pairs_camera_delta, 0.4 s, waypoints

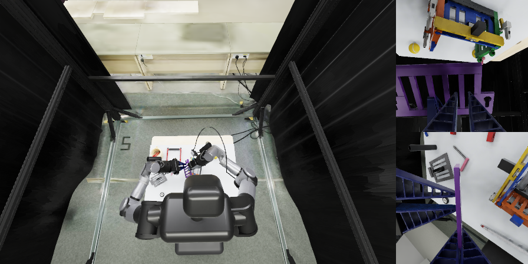R -73 296 1226, -62 50 61, 74 12 66, 4. L -99 267 1245, 74 13 66, -25 -86 45, 16. Camera 1440, 1 -42 -91

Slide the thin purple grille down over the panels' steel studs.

R: position x=+24 y=-11 z=-5 rotation rx=+0.3 ry=+5.4 rz=+0.6 grip=-4 | L: position x=-26 y=-5 z=-24 rotation rx=+0.1 ry=-0.2 rz=+0.2 grip=-1
